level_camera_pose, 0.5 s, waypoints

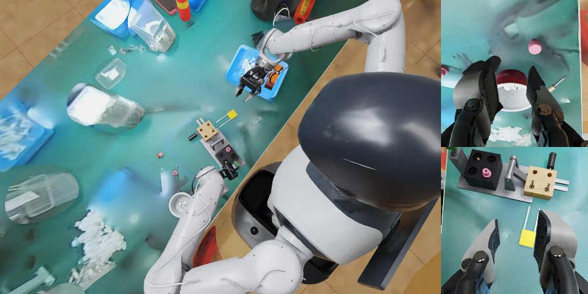R 94 938 401, -52 58 -63, -77 0 64, 35. L -37 1055 34, -6 100 -3, 52 0 -85, 24. Camera 1179, 1 98 20, 100 -1 0
R524734350448558437423500564035 L491764259494600497552500415024

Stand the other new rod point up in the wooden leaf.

L476775223470595495517500401024
